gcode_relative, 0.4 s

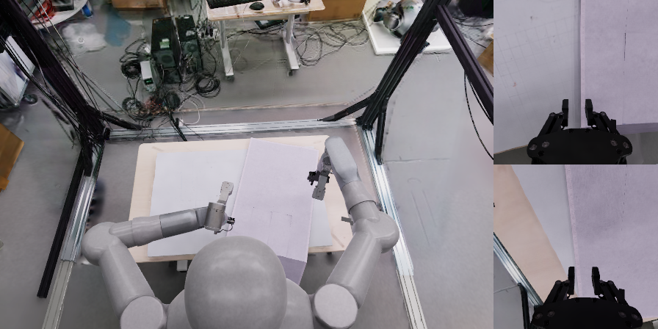R 528 -354 95, -3 4 -100, 34 94 3, 23. L 380 49 108, 27 -8 -96, -27 -96 0, 23. Camera -19 -15 1293, 48 -3 -88, -6 -100 0

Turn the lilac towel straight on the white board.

T1 G91 G1 X2.0 Y-2.9 Z-1.4 A-2.0 B0.2 C3.5 S22.3
T2 G91 G1 X-2.4 Y-4.9 Z-1.4 A0.1 B0.9 C0.3 S22.2
